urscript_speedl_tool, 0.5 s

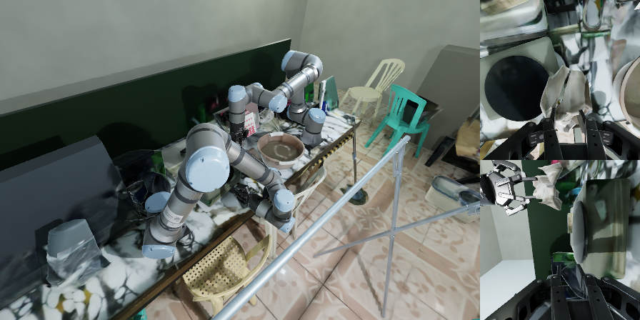R -30 790 686, -76 0 65, 0 100 0, 28. L -10 711 906, 1 100 1, 82 -1 57, 39. Camera 1720, 0 67 75, 100 -1 0

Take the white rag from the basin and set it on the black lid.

speedl(in_tool([0.000, 0.000, 0.000, 0.00, 0.00, 0.00]), a=5) # right
rq_move(170) # right
speedl(in_tool([-0.005, -0.154, 0.028, 0.00, 0.00, 0.00]), a=5) # left
rq_move(254) # left
